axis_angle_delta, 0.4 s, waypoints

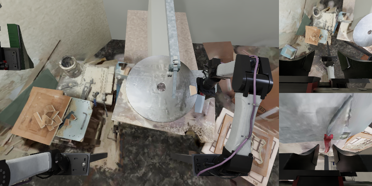R 354 -359 193, -4 0 -100, -17 -99 1, 50. L 275 352 733, 49 0 -87, -2 -100 -1, 87. Camera 61 16 1135, 31 -1 -95, 1 -100 1

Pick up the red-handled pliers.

right position: 0.7 -0.4 -0.1; rotation: -0.18 -0.96 -0.21 2.1
left position: 0.0 0.0 0.0
